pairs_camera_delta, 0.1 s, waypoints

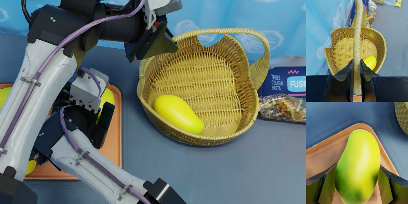R -128 25 1063, 35 -43 83, 88 45 -14, 67. L 32 -101 877, 89 5 45, 17 88 -44, 9. Camera 1047, 0 -33 -94

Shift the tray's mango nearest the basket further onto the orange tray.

R: position x=-18 y=-16 z=-15 rotation rx=-0.2 ry=-0.1 rz=+0.0 grip=-40 | L: position x=+0 y=+0 z=+0 rotation rx=+0.0 ry=-0.7 rz=-0.6 grip=-9
